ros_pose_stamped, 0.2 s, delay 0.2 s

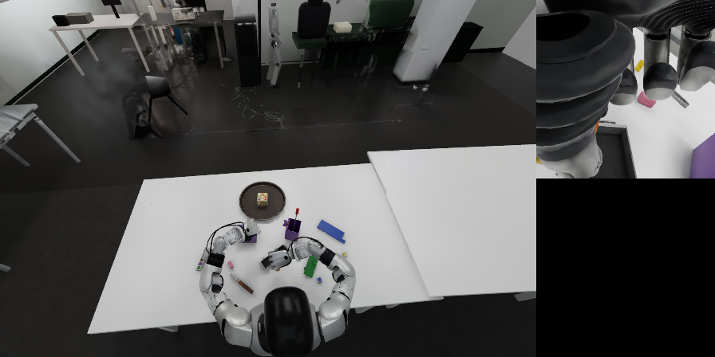R 258 6 81, 34 17 -93, 37 -93 -3, 29, tips -7 -80 131, -8 -122 131, 4 -79 86, 19 -84 84, 33 -87 74. L 368 106 134, 22 13 -97, 52 -85 0, 24, tips -11 78 134, -13 115 134, -1 79 85, 14 83 83, 28 83 77. Camera -73 42 1062, 64 -2 -77, -6 -100 -2
right_pose: {position: {x: 0.2580, y: 0.0059, z: 0.0812}, orientation: {x: -0.964, y: -0.184, z: -0.186, w: 0.053}}
right_gripper: {position: 0.0294}
right_thumb: {thumb_x: -0.0071, thumb_y: -0.0796, thumb_z: 0.1314}
right_index: {index_x: -0.0082, index_y: -0.1219, index_z: 0.1312}
right_middle: {middle_x: 0.0038, middle_y: -0.0794, middle_z: 0.0860}
right_ring: {ring_x: 0.0186, ring_y: -0.0836, ring_z: 0.0838}
right_little: {little_x: 0.0333, little_y: -0.0874, little_z: 0.0737}
left_pose: {position: {x: 0.3683, y: 0.1065, z: 0.1337}, orientation: {x: -0.955, y: -0.267, z: -0.122, w: 0.035}}
left_gripper: {position: 0.0237}
left_thumb: {thumb_x: -0.0112, thumb_y: 0.0778, thumb_z: 0.1340}
left_index: {index_x: -0.0133, index_y: 0.1146, index_z: 0.1336}
left_middle: {middle_x: -0.0010, middle_y: 0.0792, middle_z: 0.0851}
left_ring: {ring_x: 0.0139, ring_y: 0.0826, ring_z: 0.0832}
left_little: {little_x: 0.0283, little_y: 0.0828, little_z: 0.0767}

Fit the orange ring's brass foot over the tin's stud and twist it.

right_pose: {position: {x: 0.2933, y: 0.0023, z: 0.0934}, orientation: {x: -0.974, y: -0.045, z: -0.216, w: 0.054}}
right_gripper: {position: 0.0000}
right_index: {index_x: -0.0083, index_y: -0.1226, index_z: 0.1313}
left_pose: {position: {x: 0.3682, y: 0.1064, z: 0.1337}, orientation: {x: -0.955, y: -0.267, z: -0.123, w: 0.034}}
left_gripper: {position: 0.0283}
left_thumb: {thumb_x: -0.0110, thumb_y: 0.0785, thumb_z: 0.1338}
left_index: {index_x: -0.0132, index_y: 0.1137, index_z: 0.1333}
